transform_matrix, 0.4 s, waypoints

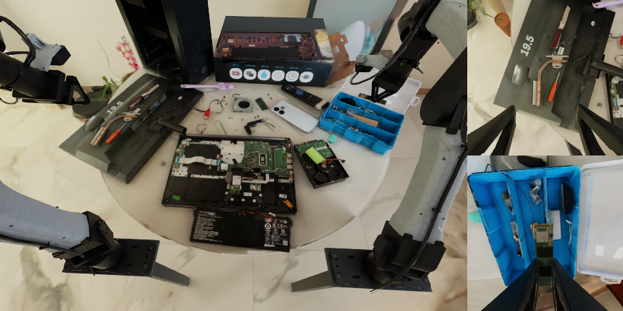R 455 -398 119, 8 2 -100, 79 -61 6, 18. L 323 434 209, 49 -4 -87, -8 -100 0, 70. Camera -77 -2 556, 57 5 -82, 5 -100 -3
right matrix: 0.604 0.792 0.084 0.455 0.794 -0.607 0.018 -0.398 0.065 0.055 -0.996 0.119; gripper: 0.018
left matrix: 0.868 -0.078 0.490 0.323 -0.068 -0.997 -0.039 0.434 0.491 0.000 -0.871 0.209; gripper: 0.070

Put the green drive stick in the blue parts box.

right matrix: 0.555 0.830 0.051 0.451 0.832 -0.554 -0.021 -0.461 0.011 0.054 -0.998 0.106; gripper: 0.000
left matrix: 0.869 -0.078 0.489 0.323 -0.068 -0.997 -0.038 0.434 0.491 -0.001 -0.871 0.209
